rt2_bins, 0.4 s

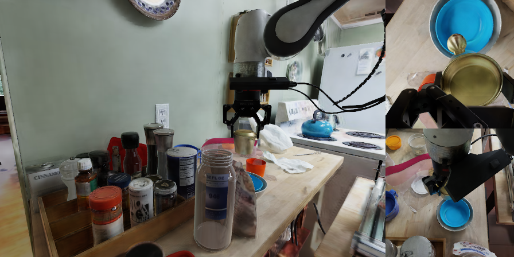R 377 263 178, 0 -3 -100, 76 65 -1, 73. Camera 64 763 315, 73 -65 -20, -67 -75 2

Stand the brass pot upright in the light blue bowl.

0 112 143 94 128 129 128 158
